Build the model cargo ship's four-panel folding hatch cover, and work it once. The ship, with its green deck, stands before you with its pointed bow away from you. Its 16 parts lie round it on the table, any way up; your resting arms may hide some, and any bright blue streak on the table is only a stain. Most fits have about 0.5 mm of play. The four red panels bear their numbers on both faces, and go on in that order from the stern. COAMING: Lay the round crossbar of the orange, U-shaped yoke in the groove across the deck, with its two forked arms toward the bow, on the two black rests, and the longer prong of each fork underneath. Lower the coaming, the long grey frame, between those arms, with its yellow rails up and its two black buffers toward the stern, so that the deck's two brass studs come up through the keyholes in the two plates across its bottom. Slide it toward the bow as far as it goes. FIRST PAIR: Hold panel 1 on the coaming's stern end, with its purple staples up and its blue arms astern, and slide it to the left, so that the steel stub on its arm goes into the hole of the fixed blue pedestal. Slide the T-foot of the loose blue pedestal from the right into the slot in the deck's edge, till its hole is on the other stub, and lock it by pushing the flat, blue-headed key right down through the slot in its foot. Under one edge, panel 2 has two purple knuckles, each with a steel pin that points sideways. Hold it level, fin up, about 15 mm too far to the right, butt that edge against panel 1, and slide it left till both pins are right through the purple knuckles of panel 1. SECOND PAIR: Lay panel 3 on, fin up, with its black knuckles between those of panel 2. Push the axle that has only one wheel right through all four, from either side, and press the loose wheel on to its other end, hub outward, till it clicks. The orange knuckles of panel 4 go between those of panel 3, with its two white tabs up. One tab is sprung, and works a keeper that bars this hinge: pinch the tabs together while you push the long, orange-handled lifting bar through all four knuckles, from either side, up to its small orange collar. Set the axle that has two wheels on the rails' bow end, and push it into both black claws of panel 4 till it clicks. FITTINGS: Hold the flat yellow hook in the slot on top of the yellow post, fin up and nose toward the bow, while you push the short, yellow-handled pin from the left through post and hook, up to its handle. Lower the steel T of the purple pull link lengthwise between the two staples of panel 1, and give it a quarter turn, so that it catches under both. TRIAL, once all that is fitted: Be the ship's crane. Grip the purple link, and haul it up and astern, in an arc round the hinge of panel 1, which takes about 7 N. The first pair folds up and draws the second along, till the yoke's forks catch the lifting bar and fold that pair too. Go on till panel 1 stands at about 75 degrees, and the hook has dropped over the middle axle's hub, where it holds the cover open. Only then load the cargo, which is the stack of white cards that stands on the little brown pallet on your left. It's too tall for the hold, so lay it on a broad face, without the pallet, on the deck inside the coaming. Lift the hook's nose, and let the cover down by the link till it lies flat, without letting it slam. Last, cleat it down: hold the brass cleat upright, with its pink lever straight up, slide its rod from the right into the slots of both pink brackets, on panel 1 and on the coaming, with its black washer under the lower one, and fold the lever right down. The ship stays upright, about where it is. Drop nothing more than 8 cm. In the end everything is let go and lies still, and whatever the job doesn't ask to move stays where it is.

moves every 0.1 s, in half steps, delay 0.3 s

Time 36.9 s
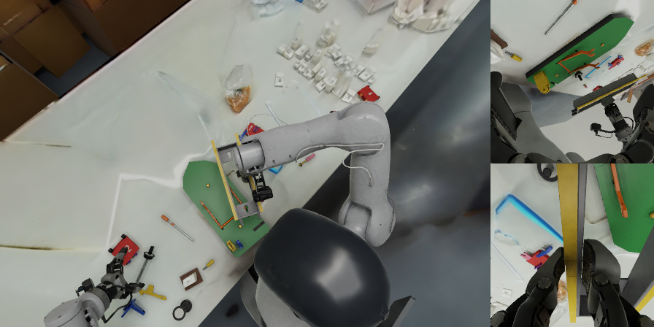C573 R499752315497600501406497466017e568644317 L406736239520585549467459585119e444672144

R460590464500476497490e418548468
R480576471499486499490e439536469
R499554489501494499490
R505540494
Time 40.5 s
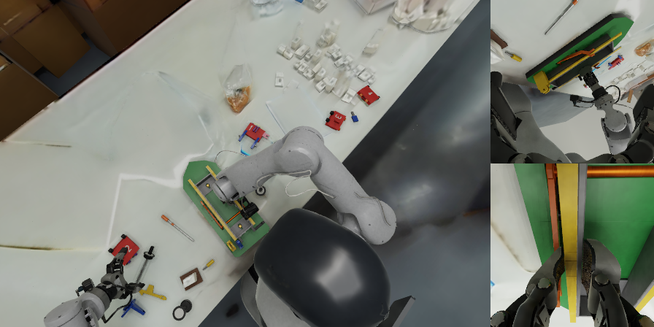C573 R483786301498600500422498437018e537660309 L406736239520585549467459585119e444672144

R500500500500500500500
R500500500
R504500496
hold
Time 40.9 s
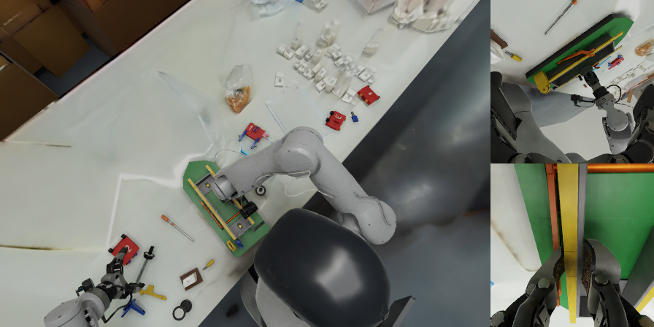C573 R482785302498600500422498437018e536661309 L406736239520585549467459585119e444672144

R500500500
R497502503500500500500
R495502506
R492500509
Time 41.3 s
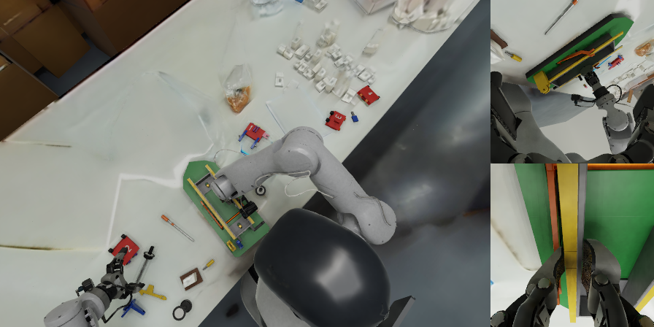C573 R482785302498600500422498437018e536661309 L406736239520585549467459585119e444672144

R495500509
R500500500
R500500500
hold
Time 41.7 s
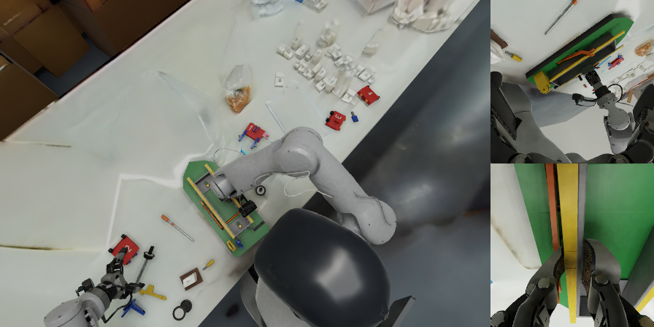C573 R481785303498600500422498437018e536661309 L406736239520585549467459585119e444672144

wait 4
R499500501
hold
hold
hold
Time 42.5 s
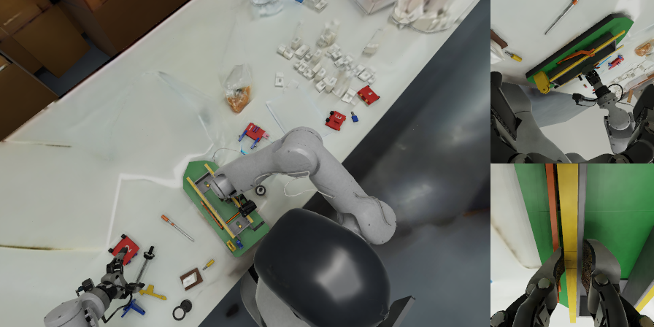C573 R481785303498600500422498437017e536661309 L406736239520585549467459585119e444672144

hold
hold
hold
R500500500
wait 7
R500500500500500500517
R500500500500500500517
R500500500500500500513
hold
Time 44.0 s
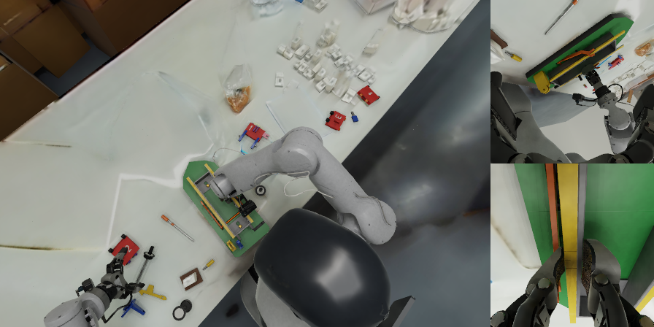C573 R481786303498600500422498437019e536661309 L406736239520585549467459585119e444672144

hold
hold
hold
hold
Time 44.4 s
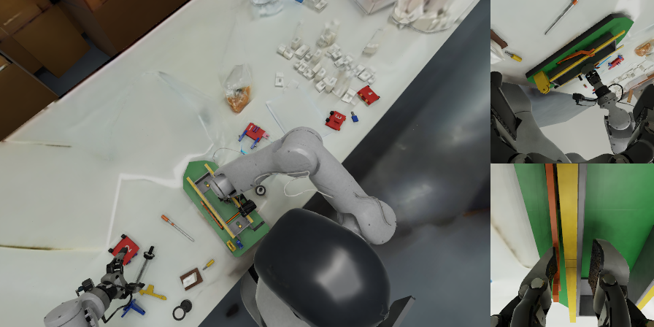C573 R481785303498600500422498437033e536661309 L406736239520585549467459585119e444672144

hold
R501486499
R501472499
R500456500
R499450501
R499456501
R499466501
R500482500e502484489
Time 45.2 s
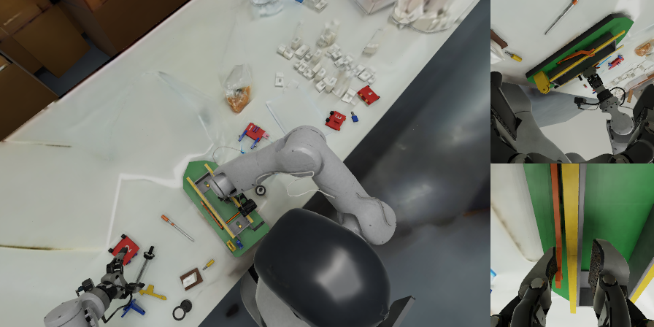C573 R481780303499600500422499437033e538658308 L406736239520585549467459585119e444672144

R499492499e498490490
hold
hold
hold
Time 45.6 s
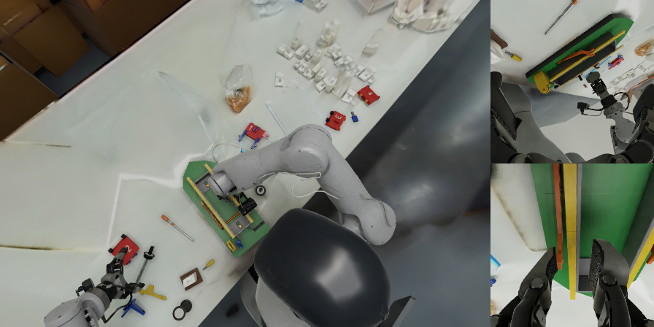C573 R481774303498600500422498437033e540654307 L406736239520585549467459585119e444672144

hold
R508490518500508500508
R513482533500516500508
R523466567500528500505
R529458589501538499500
R536460614503548500500e540472512
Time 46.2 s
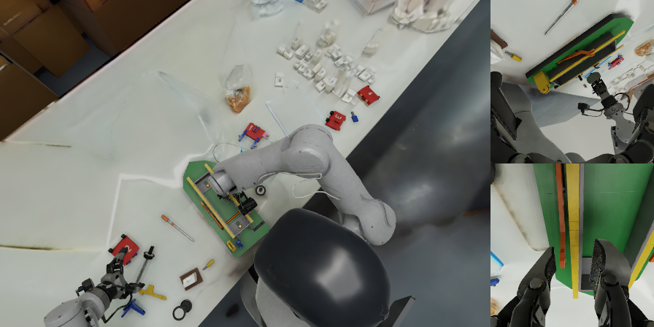C573 R482773305498600500420498440038e541652307 L406736239520585549467459585119e444672144

R538466621503552503500e534478510
R543478631504554501500
R544490633503554500500
R544506633503554500500
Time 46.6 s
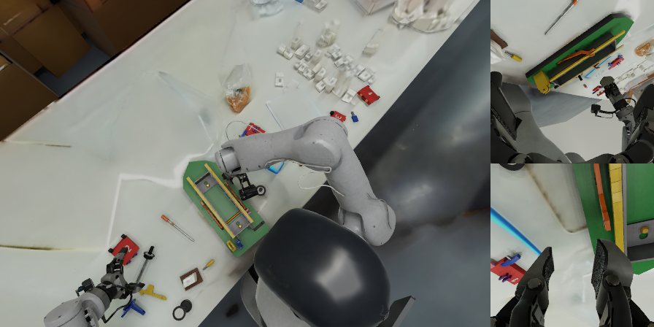C573 R489766323499600500407499464041e548649311 L406736239520585549467459585119e444672144

R545516628503556500500e498526523
R547528627503556500500e487536520
R548534628504552498500
R545548617503548497500
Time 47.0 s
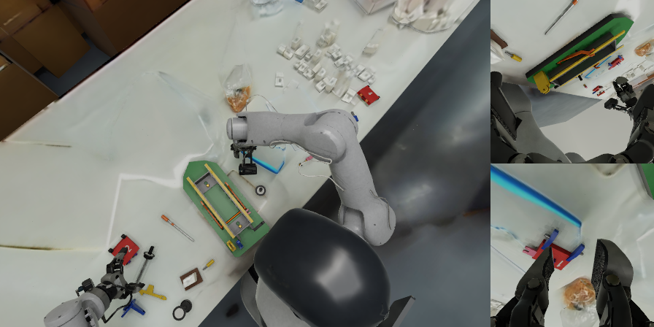C573 R498765349499600502400499502041e553651316 L406736239520585549467459585119e444672144

R543558610501546499500e485578535
R536558588501536499500e480574525
R533552574503528497500
R519538547501520499500
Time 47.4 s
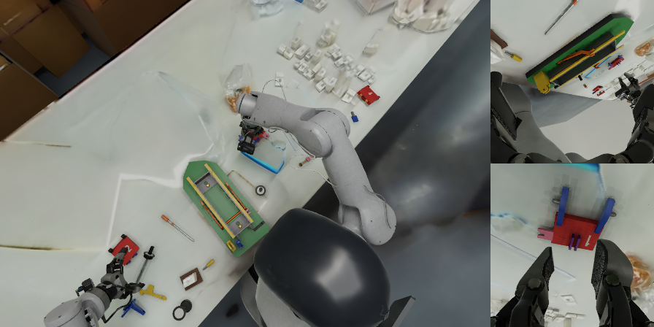C573 R507772373500600503408499538041e551661322 L406736239520585549467459585119e444672144

R517528535501514499500
R509514517500506500500
R507506507e493506496
R504502501e491500495
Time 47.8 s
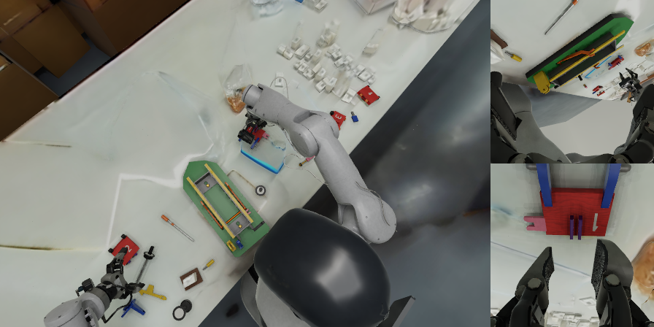C573 R513780386502600504416499554041e549673326 L406736239520585549467459585119e444672144

hold
hold
hold
hold
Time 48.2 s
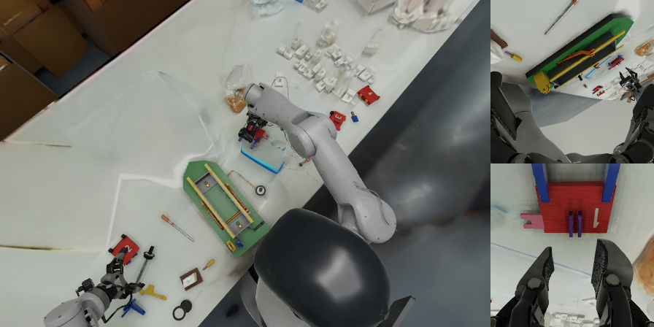C573 R514781387502600504417499556041e548675326 L406736239520585549467459585119e444672144

R500518500
R499536501
R500546500
R500546500
R501538501
R501532501e486530495
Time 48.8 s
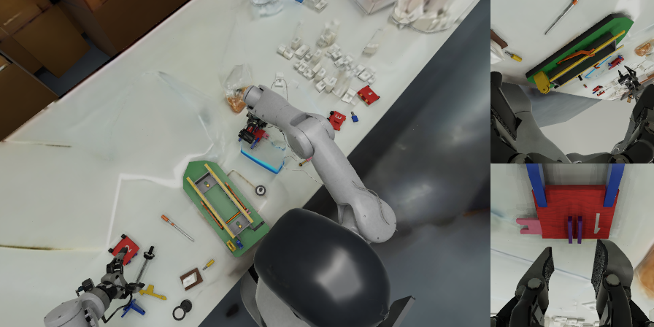C573 R514786387502600505417499556041e547678326 L406736239520585549467459585119e444672144

R500518500e487516494
R504506501
hold
hold
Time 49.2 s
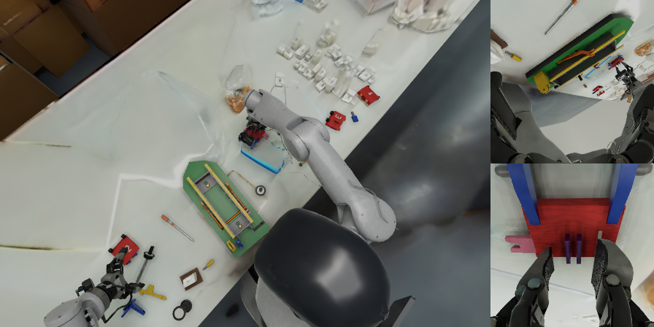C573 R514793387502600504417499556041e546684327 L406736239520585549467459585119e444672144

hold
R499500501500502500460
R499500501500502500460
R500500500500500500472
R501500499500500500485
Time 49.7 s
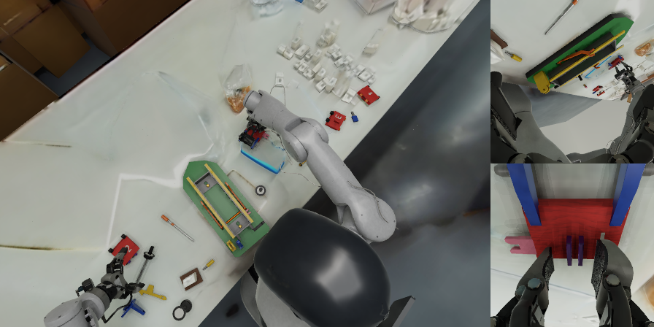C573 R514793387502600504417499556034e545684326 L406736239520585549467459585119e444672144

R501500499500500500485
R500500500500500500485
hold
hold
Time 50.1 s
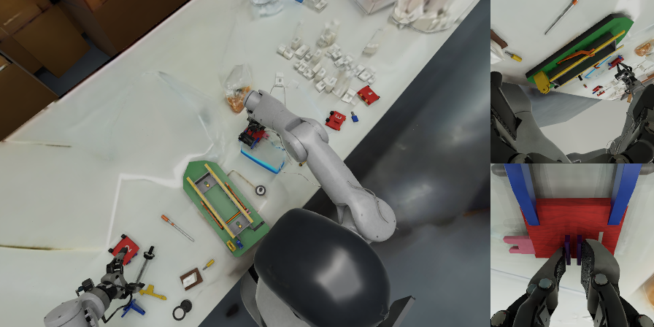C573 R514793388502600504417499556016e545684326 L406736239520585549467459585119e444672144

R500486500
R500472500
R500452500
R499442501
R499434501
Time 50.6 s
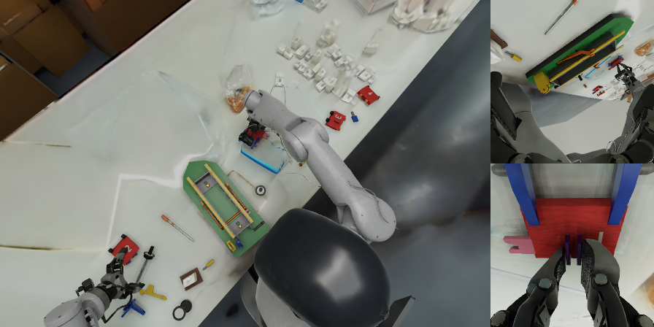C573 R514792387502600504417499556016e545683326 L406736239520585549467459585119e444672144

R499432501e489456479
R499446501e486468479
R499462504
R499482501
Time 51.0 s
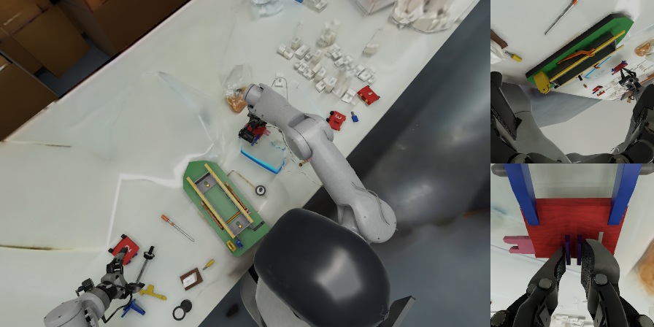C573 R514781387502600504417499556016e546675325 L406736239520585549467459585119e444672144

R501492501
hold
hold
R501502493499500499490e501498501
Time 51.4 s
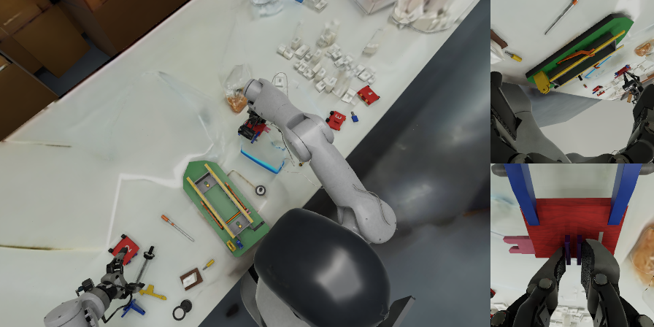C573 R514775387502600504417499556016e545671322 L406736239520585549467459585119e444672144

R501510469493496496490e504492501
R501522433487490494490e508484500
R498526398481482494490e513474498
R490524366478474494490e517464496
R477512344478462494490e518460495
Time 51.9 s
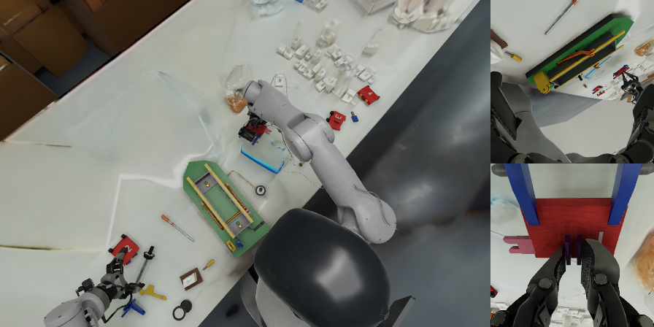C573 R514776383504600502416503554016e545670322 L406736239520585549467459585119e444672144

R467498323481450497490e522456493
R459478316485440502490e527452492
R454460317490432508490e529452492
R454444328499426513490e531454490
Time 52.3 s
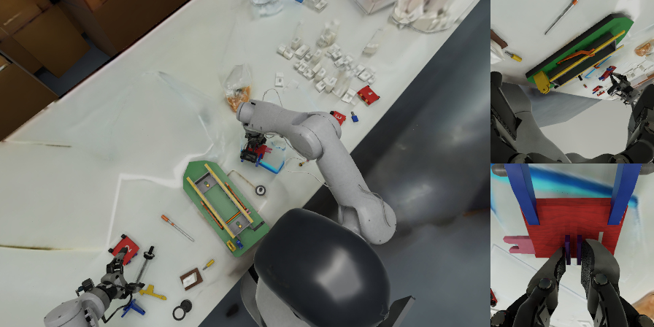C573 R512781357512599491407514533016e548663321 L406736239520585549467459585119e444672144

R455432339504424517490e532456489
R460428357508426521490e531460487
R465428378510434525490e529464489
R473436402511444524490e527470492
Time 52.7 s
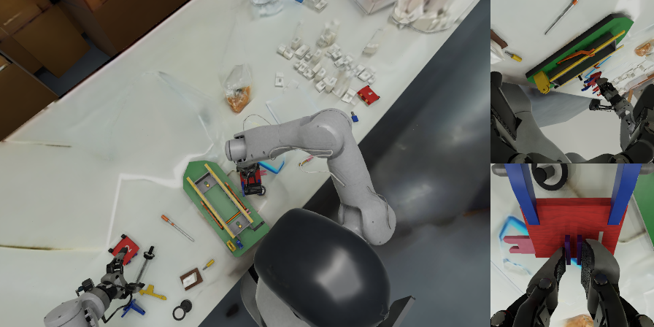C573 R503773322511599495402511484016e553654319 L406736239520585549467459585119e444672144

R480448430511458521490e521478492
R488468457508474512490e513486495
R495486482503490506490e506496500
R498496496
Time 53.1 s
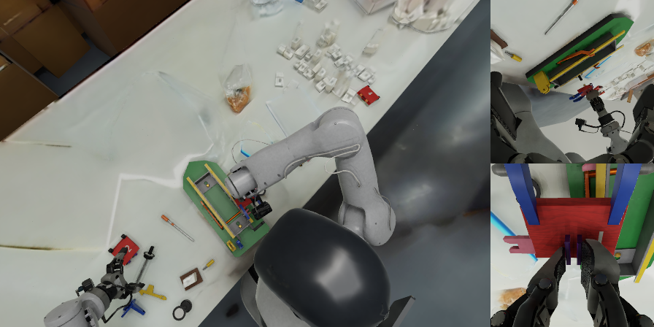C573 R495760300496600505418500443016e558648317 L406736239520585549467459585119e444672144

hold
hold
hold
R498508482497500497490
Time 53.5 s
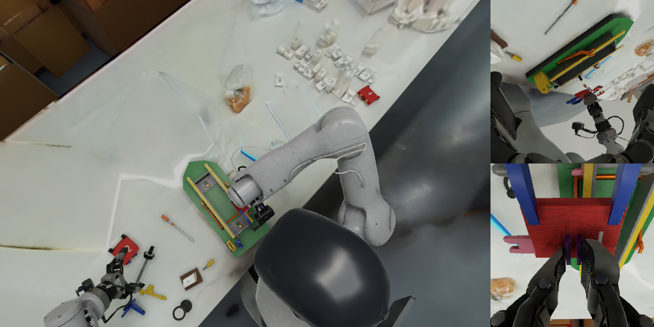C573 R494757296492599507422498437016e559647317 L406736239520585549467459585119e444672144

R494520465
R490538437494498495490e438494452
R489550414492498490490e421496433
R494558438498498490490
R495564461497498494490
R499554480e457512467
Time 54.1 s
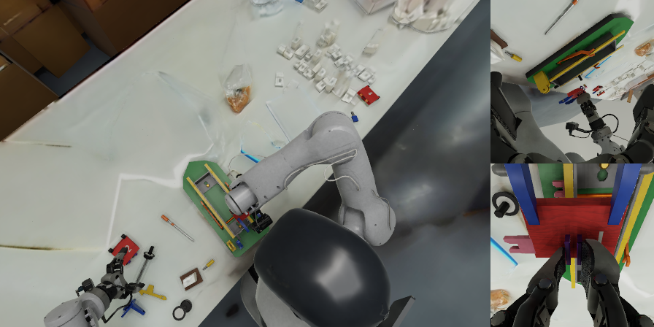C573 R493762286494600502422497438016e552647313 L406736239520585549467459585119e444672144

R503542494e469502463
R503520506
R502506504
hold
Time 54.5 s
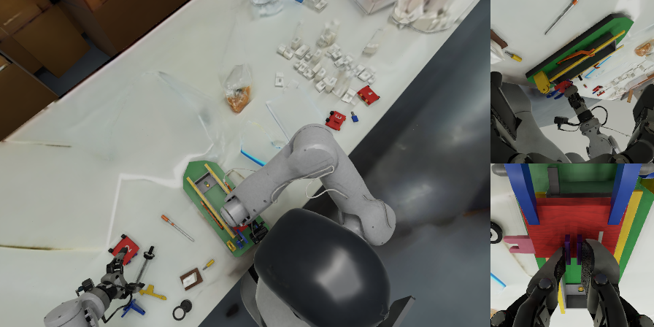C573 R492773278497600499422498438016e542650305 L406736239520585549467459585119e444672144

hold
R497506500503500500506
R496510499
R497512497
R496508496
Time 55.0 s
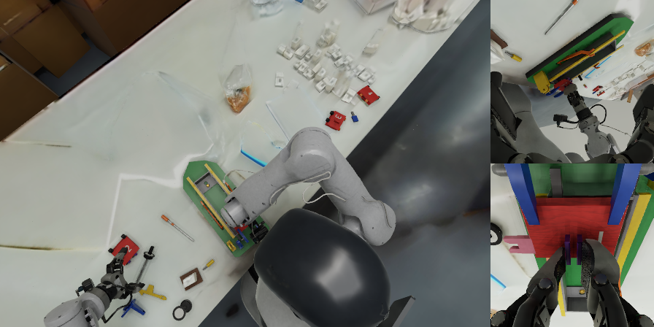C573 R492775279498600501422499437016e540650303 L406736239520585549467459585119e444672144

R493506496e491496481
R493502496e492494479
R496500499
R494500497
